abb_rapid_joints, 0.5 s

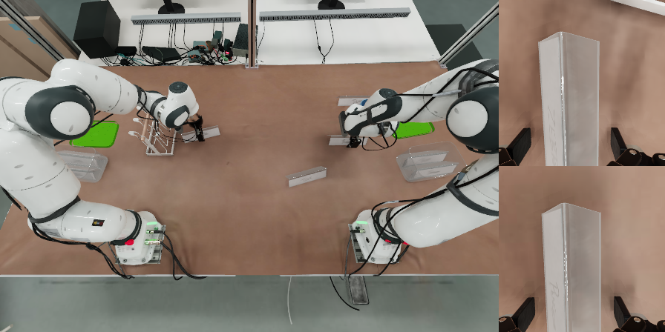R joints 19 17 -13 -146 13 162 -94, 444 -497 5, -1 0 -100, 100 -1 -1, 88. L joints -8 28 -17 -128 17 154 -142, 489 291 5, 0 -1 -100, 97 25 0, 89. Camera -53 22 936, 35 1 -94, -1 -100 -1
T_ROB_R: MoveAbsJ [19.5,17.3,-13.3,-146.2,12.5,162.5,-93.8], vmax, fine, tool0;
T_ROB_R: g_MoveTo 88.2;
T_ROB_L: MoveAbsJ [-8.0,28.1,-16.9,-127.6,16.8,154.1,-141.9], vmax, fine, tool0;
T_ROB_L: g_MoveTo 88.8;

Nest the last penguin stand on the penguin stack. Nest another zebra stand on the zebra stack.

T_ROB_R: MoveAbsJ [19.5,16.6,-13.3,-146.7,12.5,162.4,-93.8], vmax, fine, tool0;
T_ROB_R: g_MoveTo 88.8;
T_ROB_L: MoveAbsJ [-8.0,27.4,-17.0,-128.0,16.8,153.9,-141.9], vmax, fine, tool0;
T_ROB_L: g_MoveTo 88.7;
